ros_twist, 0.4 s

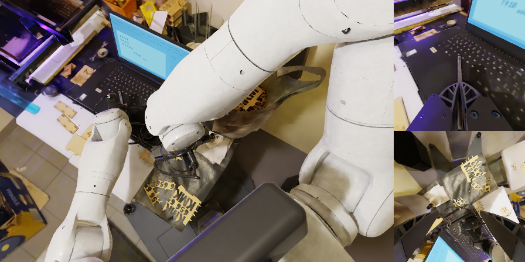R 263 -48 226, 0 0 -100, 18 98 0, 89. L 585 31 38, 61 -20 -77, -32 -95 0, 7. Camera 113 7 848, 26 -19 -95, -59 -81 0

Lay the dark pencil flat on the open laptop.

right_twist: {linear: {x: 0.018, y: 0.025, z: -0.051}, angular: {x: 0.00, y: 0.00, z: 0.23}}
right_gripper: {position: 0.090}
left_twist: {linear: {x: 0.000, y: -0.001, z: -0.021}, angular: {x: 0.00, y: 0.00, z: 0.00}}
left_gripper: {position: 0.000}
